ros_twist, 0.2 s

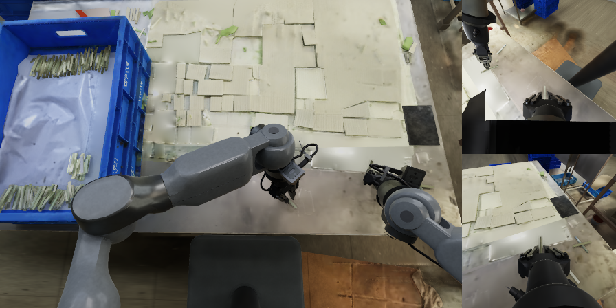R 488 -388 21, 47 -17 -87, -32 -95 0, 19. L 398 -135 19, -32 -29 -90, -68 73 0, 19. Camera 300 2 848, 28 5 -96, 2 -100 -5

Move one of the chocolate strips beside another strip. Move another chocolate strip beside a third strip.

right_twist: {linear: {x: -0.001, y: 0.000, z: -0.015}, angular: {x: 0.00, y: 0.00, z: 0.00}}
right_gripper: {position: 0.018}
left_twist: {linear: {x: 0.004, y: 0.006, z: -0.017}, angular: {x: 0.02, y: -0.01, z: 0.00}}
left_gripper: {position: 0.019}
